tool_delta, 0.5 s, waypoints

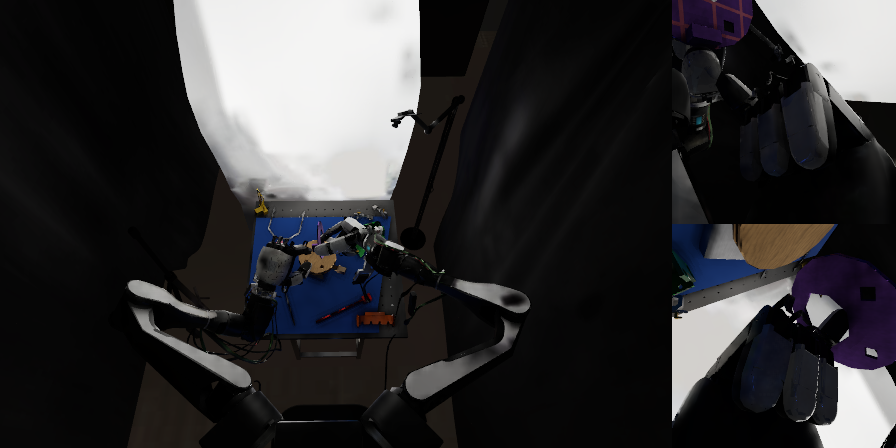R -42 1012 561, -98 -8 16, -9 -55 -83, 40, tips 46 106 67, 49 41 73, 27 75 4, 40 74 -11, 54 71 -26. L -75 990 510, 94 23 24, 4 -79 62, 26, tips 30 -101 71, 28 -51 74, 13 -73 13, 26 -76 -3, 41 -77 -15. Camera 1206, 0 85 53, 100 0 0

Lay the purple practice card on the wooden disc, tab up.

R513507498505480511460t500500500i500500500 L500500500500500500505t500500500i500499500
